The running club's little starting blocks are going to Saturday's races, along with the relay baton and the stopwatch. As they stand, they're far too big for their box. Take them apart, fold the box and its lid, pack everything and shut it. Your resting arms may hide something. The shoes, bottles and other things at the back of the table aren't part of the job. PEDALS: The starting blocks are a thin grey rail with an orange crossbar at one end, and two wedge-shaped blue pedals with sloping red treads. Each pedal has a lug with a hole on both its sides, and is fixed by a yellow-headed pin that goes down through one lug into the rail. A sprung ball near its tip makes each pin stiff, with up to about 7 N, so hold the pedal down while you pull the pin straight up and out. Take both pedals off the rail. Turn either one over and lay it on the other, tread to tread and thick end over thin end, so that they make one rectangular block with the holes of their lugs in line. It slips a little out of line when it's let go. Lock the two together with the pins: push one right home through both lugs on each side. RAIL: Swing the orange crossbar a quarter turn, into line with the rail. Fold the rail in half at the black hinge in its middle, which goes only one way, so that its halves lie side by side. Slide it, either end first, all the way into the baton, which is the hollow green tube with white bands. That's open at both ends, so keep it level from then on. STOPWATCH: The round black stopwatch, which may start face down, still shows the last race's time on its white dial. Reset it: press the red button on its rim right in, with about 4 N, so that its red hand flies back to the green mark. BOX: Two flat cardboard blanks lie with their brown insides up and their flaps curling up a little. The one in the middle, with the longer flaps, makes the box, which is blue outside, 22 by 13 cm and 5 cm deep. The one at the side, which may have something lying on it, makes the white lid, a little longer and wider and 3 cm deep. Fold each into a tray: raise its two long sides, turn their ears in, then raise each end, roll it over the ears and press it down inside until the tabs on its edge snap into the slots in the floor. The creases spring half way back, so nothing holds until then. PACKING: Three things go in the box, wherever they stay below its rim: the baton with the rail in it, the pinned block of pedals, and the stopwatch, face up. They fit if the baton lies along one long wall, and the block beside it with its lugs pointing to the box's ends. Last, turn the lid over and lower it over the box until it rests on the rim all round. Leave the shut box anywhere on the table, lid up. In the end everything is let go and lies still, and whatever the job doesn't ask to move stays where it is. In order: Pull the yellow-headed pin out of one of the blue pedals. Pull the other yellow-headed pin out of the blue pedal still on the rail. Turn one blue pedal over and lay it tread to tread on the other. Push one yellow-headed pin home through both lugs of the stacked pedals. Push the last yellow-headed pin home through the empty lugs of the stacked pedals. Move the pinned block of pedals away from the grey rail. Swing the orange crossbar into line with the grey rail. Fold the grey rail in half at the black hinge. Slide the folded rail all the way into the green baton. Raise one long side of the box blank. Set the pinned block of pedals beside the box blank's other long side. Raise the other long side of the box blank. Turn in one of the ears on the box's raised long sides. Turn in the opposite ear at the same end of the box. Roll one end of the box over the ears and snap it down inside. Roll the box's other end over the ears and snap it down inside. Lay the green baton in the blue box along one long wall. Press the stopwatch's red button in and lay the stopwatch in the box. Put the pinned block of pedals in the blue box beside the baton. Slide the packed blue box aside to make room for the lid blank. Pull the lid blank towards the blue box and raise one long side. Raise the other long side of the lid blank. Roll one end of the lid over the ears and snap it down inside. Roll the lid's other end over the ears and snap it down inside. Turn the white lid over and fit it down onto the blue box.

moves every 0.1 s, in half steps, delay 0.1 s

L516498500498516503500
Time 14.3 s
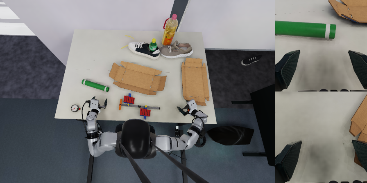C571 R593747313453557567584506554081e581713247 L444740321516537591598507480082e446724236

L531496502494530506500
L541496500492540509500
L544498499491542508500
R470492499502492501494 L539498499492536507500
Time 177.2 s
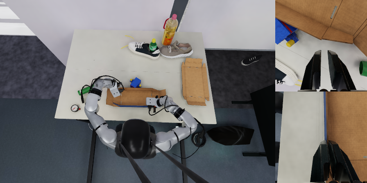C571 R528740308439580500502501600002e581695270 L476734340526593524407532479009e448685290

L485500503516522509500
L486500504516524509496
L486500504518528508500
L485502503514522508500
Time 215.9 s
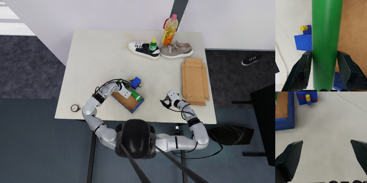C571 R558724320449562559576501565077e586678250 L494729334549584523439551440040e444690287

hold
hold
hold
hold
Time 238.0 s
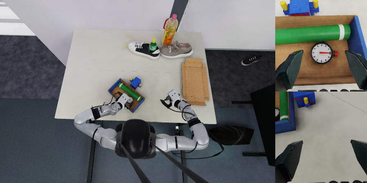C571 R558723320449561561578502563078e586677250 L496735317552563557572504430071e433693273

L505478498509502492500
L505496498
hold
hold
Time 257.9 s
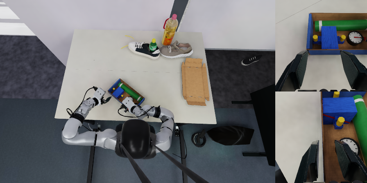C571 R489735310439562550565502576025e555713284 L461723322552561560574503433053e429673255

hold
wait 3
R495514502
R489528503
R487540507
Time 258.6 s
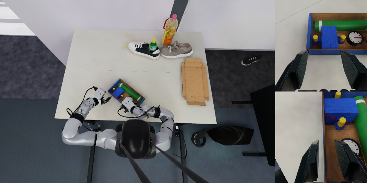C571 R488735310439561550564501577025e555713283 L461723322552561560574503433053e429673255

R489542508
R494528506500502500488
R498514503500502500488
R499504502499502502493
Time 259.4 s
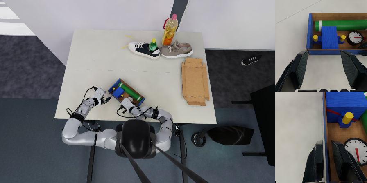C571 R486741311439561551565502576013e554716282 L461723322552561560574503433053e429673255

R500502500498500499487
hold
hold
hold
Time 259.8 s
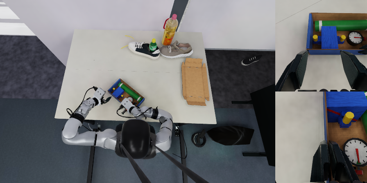C571 R486741311439561550565502576002e553716282 L461723322552561560574503433053e429673255

hold
R500494500
R500488500
R507490525500498500499
R512492553501496503499
R516494573501496503499
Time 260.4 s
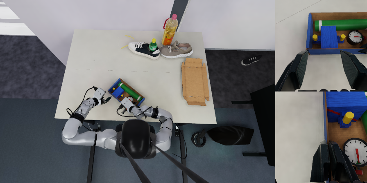C571 R486741312439563548563503577002e554715283 L461723322552561560574503433053e429673255

R518494581503498502499
R517494583503498502499
R517494583503498502499
R521494585504498500499
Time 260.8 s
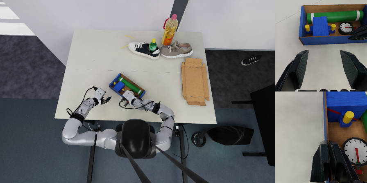C571 R489741325436562545561504579002e555709286 L461723322552561560574503433053e429673255

R522494583504496500499
R524494584
R520494578504498500499
R515494559
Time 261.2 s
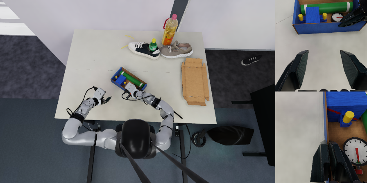C571 R492741338435562544559504581002e552704289 L461723322552561560574503433053e429673255

R514494549
R511494541503498499499
R511494541
R514494536
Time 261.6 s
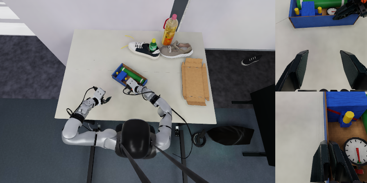C571 R493741346435562543558504582002e549702291 L461723322552561560574503433053e429673255

R511496529
R510494524503500499499
R507500516
R506506510
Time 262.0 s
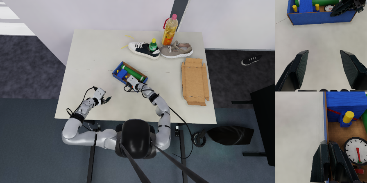C571 R494741349434562543557504582002e546700292 L461723322552561560574503433053e429673255

R505506503503500499514
R504504497503500499511
R503502495503498499519
R502494497503498499512
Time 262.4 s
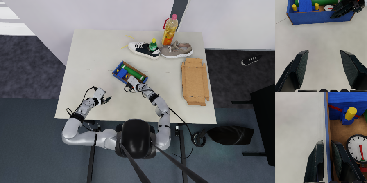C571 R494742349434561543557504582014e546701292 L461723322552561560574503433053e429673255

R503494499503500499507
R502494501
R501496503
R502494505
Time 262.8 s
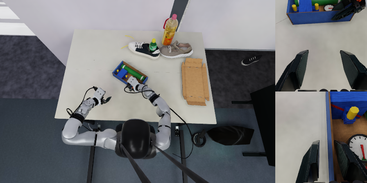C571 R494742348434561543556503582023e547701291 L461723322552561560574503433053e429673255

R502494505
R503494504
R501494503
R501494503
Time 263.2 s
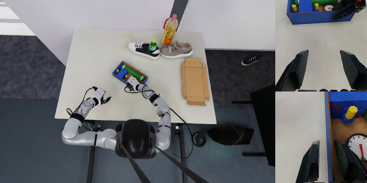C571 R495742349434562543557503582023e547701291 L461723322552561560574503433053e429673255

R499496502
hold
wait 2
R506472497500496500500
R514446492500492500500
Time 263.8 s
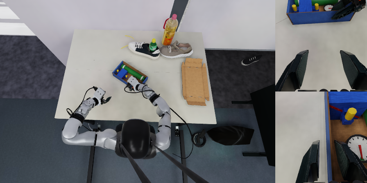C571 R495741349434561544557502582023e547700292 L461723322552561560574503433053e429673255

R520430486498490499500
R508430477497486501500
R532456479498500492500
R559484481498516483500
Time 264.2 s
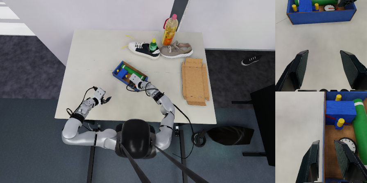C571 R499730348433562541553500585023e553695292 L461723322552561560574503433053e429673255

R549498486500516484500
R550504485500518484500
R566504489502524480500
R556502490502520485500
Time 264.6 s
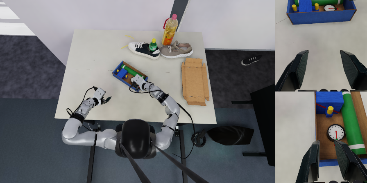C571 R509729346446569549562493578023e559692290 L461723322552561560574503433053e429673255

R558502491501522482500
R567502492502526480500
R559502494501522482500
R558502491501520482500e515512490
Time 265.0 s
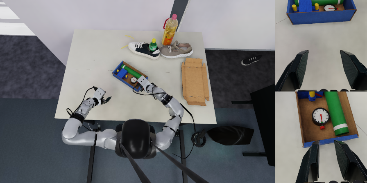C571 R521729344462573556571484569023e564692288 L461723322552561560574503433053e429673255

R571502492502526480500e516514488
R559500494503522483500
R561496493503522483500
R571500492503526479500
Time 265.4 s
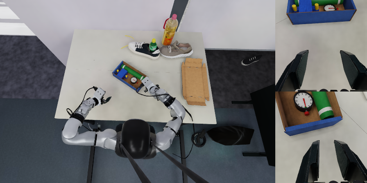C571 R531729342478576561577475559023e567693286 L461723322552561560574503433053e429673255

R559502492500520484500
R561502493501520482500
R574504491503526479500
R561504493503522483500
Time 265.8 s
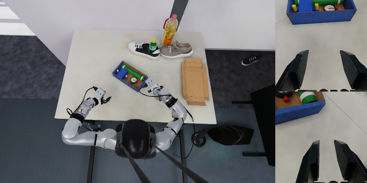C571 R542728341496576564580464548023e569693284 L461723322552561560574503433053e429673255

R562502491501522482500
R574502491503526479500e516492488
R565504491501522482500e515490490
R564510488499524481500
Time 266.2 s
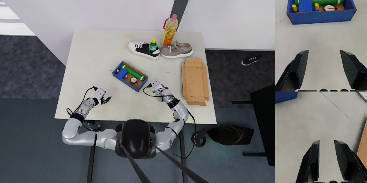C571 R554728340514575565581454536023e571693283 L461723322552561560574503433053e429673255

R569506491502526480500
R562504491503522483500
R568506490502524480500
R577506490501528478500
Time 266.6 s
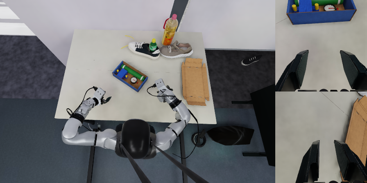C571 R564728338530571564579444525023e573692281 L461723322552561560574503433053e429673255

R565506491501524482500
R569506488502524480500
R579506487501528478500
R568506490500524479500
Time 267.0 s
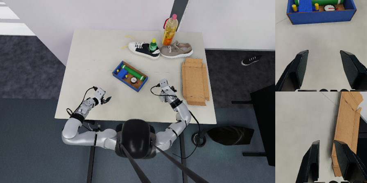C571 R574728336546566559576436513023e573693280 L461723322552561560574503433053e429673255

R572504490501524478500
R580508488502526476500
R563508490502520480500
R551520494502516485500
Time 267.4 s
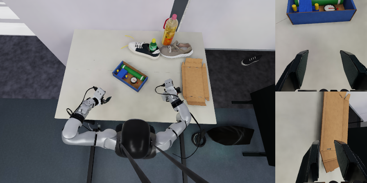C571 R585729335561560553569427503023e574694280 L461723322552561560574503433053e429673255

R540534498501512489500
R538536498500510491500
R528534500499506493500
R519530499498504495500
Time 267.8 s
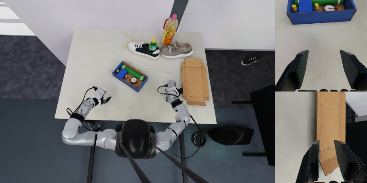C571 R590733335567556549565424498023e573696280 L461723322552561560574503433053e429673255

R514530499
R514526499
R513524498
R513520498
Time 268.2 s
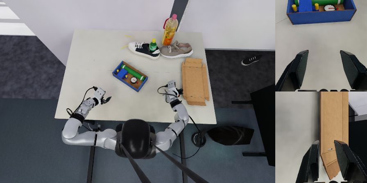C571 R592738335568556548565424497023e572698280 L461723322552561560574503433053e429673255

R511520497
R511520497
R511516497
R509510496
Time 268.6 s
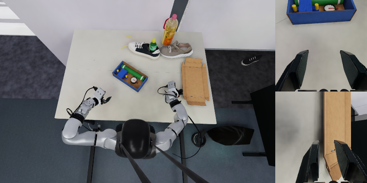C571 R592740336568555548565424497023e572699280 L461723322552561560574503433053e429673255

R507508495
R507506495
R507506495
R507506495
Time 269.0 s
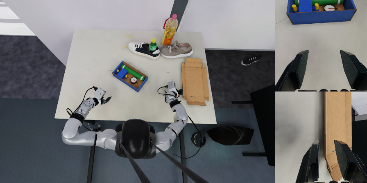C571 R592741336568555548564424497023e571700280 L461723322552561560574503433053e429673255

R506504497
hold
hold
hold
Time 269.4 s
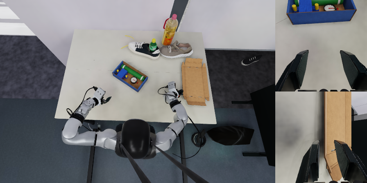C571 R593741335569555548563423497023e571700280 L461723322552561560574503433053e429673255

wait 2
R506504501501502498500
R514506503
R519510506
R520510509
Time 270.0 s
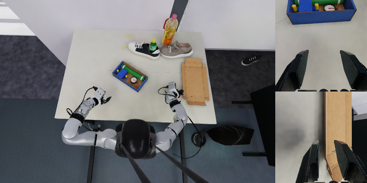C571 R594743335569555547563423497023e571700280 L461723322552561560574503433053e429673255

R517508510
R511502509
R508500509
R510500510
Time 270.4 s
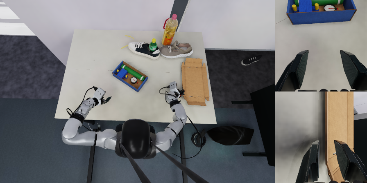C571 R597745336569555547563423497023e570701281 L461723322552561560574503433053e429673255

R512502511
R513502510
R509500508
R504496505
